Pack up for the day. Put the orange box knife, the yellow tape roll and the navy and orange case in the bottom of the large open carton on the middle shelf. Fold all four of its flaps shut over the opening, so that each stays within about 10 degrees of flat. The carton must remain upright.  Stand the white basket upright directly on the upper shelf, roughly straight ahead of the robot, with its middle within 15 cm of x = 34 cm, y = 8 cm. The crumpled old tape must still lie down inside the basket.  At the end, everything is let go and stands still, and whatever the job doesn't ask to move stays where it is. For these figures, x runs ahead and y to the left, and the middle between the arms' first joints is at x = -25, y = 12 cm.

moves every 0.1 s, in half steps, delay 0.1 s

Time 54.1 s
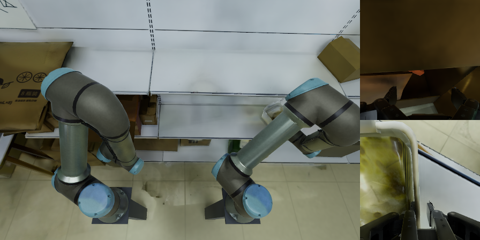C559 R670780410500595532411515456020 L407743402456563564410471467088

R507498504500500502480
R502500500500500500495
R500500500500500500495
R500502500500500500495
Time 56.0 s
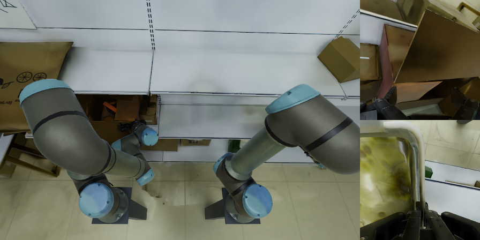C559 R654740384503596526401508485005 L436743389445562556417466456088

R449376419482526490495 L532550421479488528500
R449374419480524487495 L514550411477480538500
R448374421481524485495 L508546403476474542500
R449370425483520484495 L476536433485480531500
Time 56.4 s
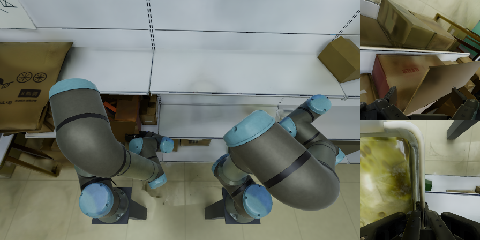C559 R645718369513598513401513499005 L441752374429556542430445455088

R451368427486520482495 L452526467492488517500
R450366433488516481495 L430520500
R446366439490516479495 L428518508
R443362452496510481495 L451470499502500498500
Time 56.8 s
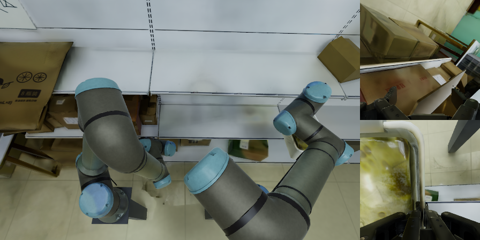C559 R636694356524597502403524510005 L433757368420550533440435453088

R441360460501508480495 L476422488505502497500
R434360483506500483495 L494380499510506490500
R425362497508496483495 L488378516513508489500
R415370524513486489495 L485384550515510487500
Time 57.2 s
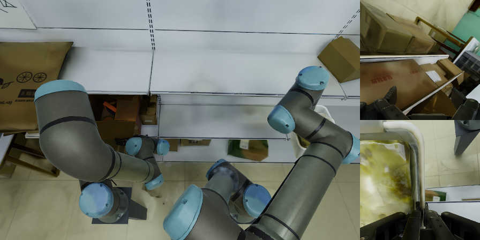C559 R625669350535594501407535513005 L427743367422551537437439452088

R409378539516480491495 L484394570517510489500
R398398559519470498495 L484418597517510489500
R390412569518466502495 L484436605515510489500
R379440579513458507495 L485468603511510488500
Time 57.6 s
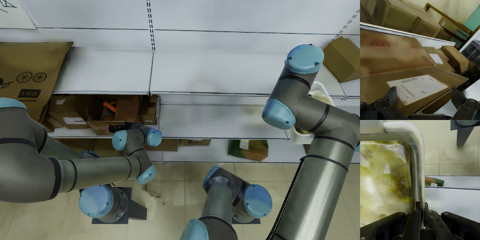C559 R608649358538591516407538504005 L425726381429552547430449451088

R375452582508454510495 L489486594507510489500
R368474583502448511495 L492506580504508493500
R366480582499448512495 L493514576502508492500
R362492581497446512495 L494526572500508492500
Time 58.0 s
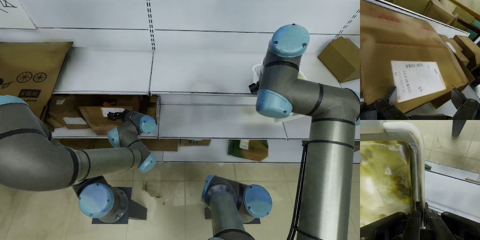C559 R585641372525592529408532478005 L423724397435555553424455453088

R363492579497446512495 L494532572500508492500
R361498577497446512495 L495546567500510492500
R362498575497446512495 L495554565500510490500
R360504575497446512495 L495570556501512488500
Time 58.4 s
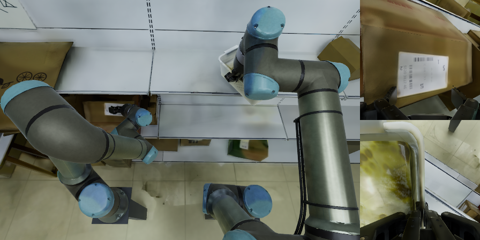C559 R560640387508594532418525448005 L422730410442558557419460458088

R358504572497446512495 L496576552501510488500
R361510569498448510495 L494576536500510492500
R368514564498450510495 L497566524499508494500
R388518552496456507495 L495524503499504494500
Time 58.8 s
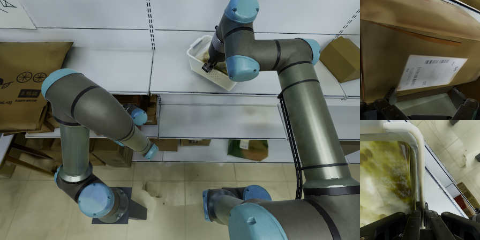C559 R535642400491595530439518423005 L421743418449562560414465463088

R401518545494462507495 L494488492
R440524531497478503495 L454468467508496483500
R468534523500488502495 L418476453513492472500
R494538515 L384488434512490464500
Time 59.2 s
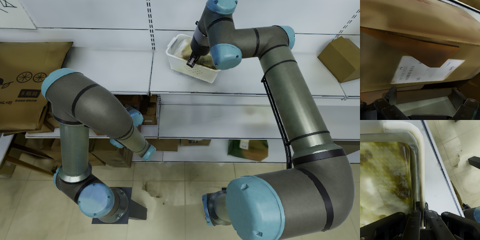C559 R520646407481595525455514412005 L417743415454564562412472463088

R497538514 L378494431510492465500
R498524508 L370498423509494471500
R499510504 L368498423510496474500
R498500498500500500514 L373488434511504486500
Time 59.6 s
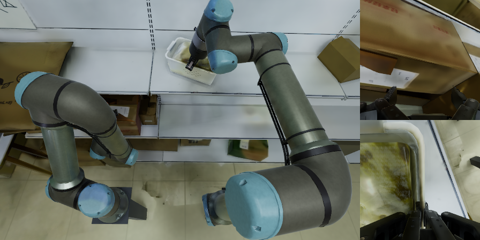C559 R519652410481595525456514411005 L395742403465568564410494457088

R497498493500500500511 L379480446515510497500
R497498493500500500511 L409468477516526518500
R497498493 L431464497516536528500
R499472496 L460474540512532527500
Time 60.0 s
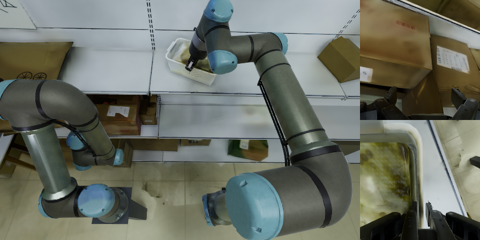C559 R519652409481595525456514411016 L375738395471561573406496466088

R499446496 L471488563508520518500
R501418488500500500508 L499496576504510509500
R501418480500500500508 L518496566499506504500
R501434443500500500540 L561486539497506497500
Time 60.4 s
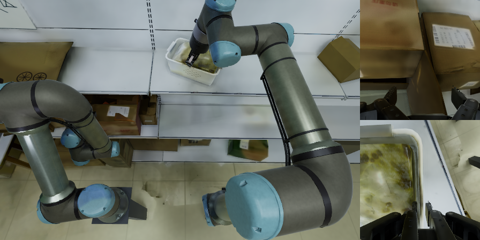C559 R519642408481595524456514411019 L372735405474555580403487478088

R499452414500500500540 L586474518495506495500
R501472408500500500540 L609480498494510492500
R500478426500500500540 L610490496492512492500
R501490461500500500537 L602522493489520485500
